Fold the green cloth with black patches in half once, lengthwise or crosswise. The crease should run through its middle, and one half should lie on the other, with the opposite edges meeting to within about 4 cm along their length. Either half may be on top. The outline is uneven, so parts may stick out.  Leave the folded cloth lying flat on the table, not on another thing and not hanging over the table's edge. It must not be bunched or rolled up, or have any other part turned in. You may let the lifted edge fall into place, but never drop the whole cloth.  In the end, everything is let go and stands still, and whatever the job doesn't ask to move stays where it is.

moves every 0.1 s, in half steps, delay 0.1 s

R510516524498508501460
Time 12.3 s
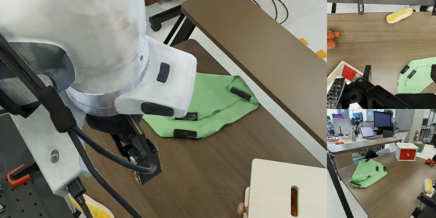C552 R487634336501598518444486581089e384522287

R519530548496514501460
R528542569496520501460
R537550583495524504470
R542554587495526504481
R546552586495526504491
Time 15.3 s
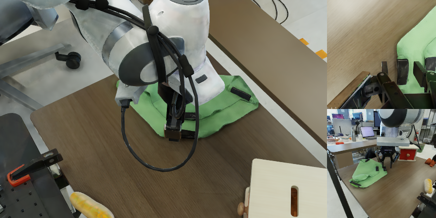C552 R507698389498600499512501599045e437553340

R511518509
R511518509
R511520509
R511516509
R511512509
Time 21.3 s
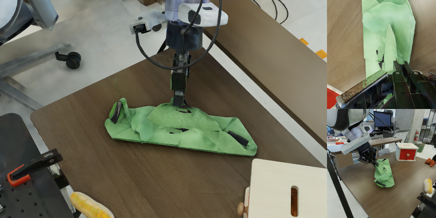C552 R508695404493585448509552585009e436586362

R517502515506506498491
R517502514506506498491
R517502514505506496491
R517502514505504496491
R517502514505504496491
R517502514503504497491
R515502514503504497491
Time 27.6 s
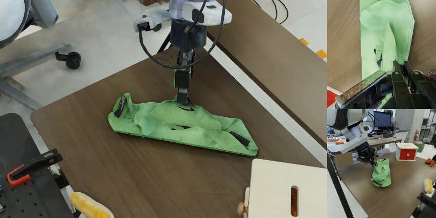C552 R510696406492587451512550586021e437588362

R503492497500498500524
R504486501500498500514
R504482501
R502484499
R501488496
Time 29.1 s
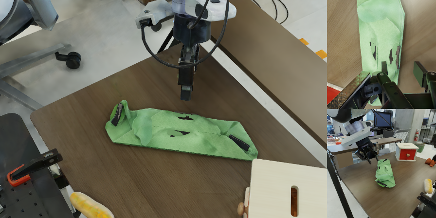C552 R514687407496592460513540591045e435575357

R466380433558502497500
R448388409556502499500
R434442412539502504500
R427492429521502506500
R444518467511500503500
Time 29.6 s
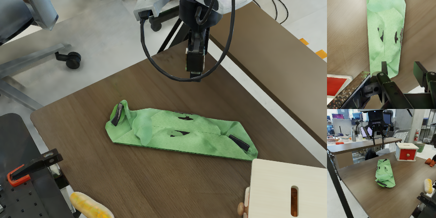C552 R513665396498599488514512598045e429548342

R466518500508500500500
R485512513508500498500
R496506514508500498500
R501500510
R502498506
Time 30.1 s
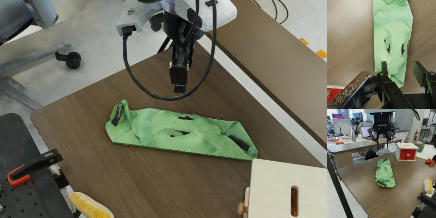C552 R509668396498600491513509599045e427543338

R503496501
hold
hold
hold
hold
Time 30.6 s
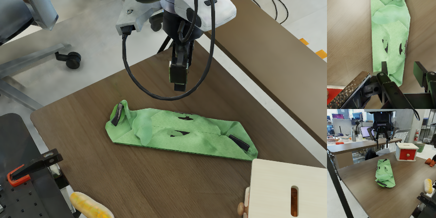C552 R509667396499600492513508599045e427543338

hold
hold
hold
hold
hold
hold
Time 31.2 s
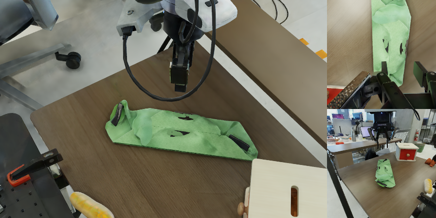C552 R509667396499600492513508599045e427543338

hold
hold
hold
hold
hold
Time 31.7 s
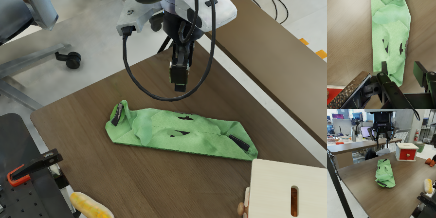C552 R509667396498600492513508599045e427543338

hold
hold
hold
hold
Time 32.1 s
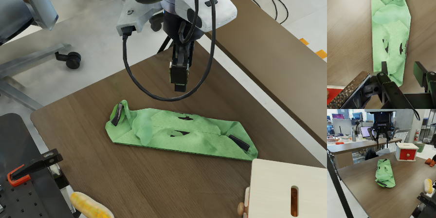C552 R509667396498600492513508599045e427543338

hold
hold
hold
hold
hold
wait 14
done
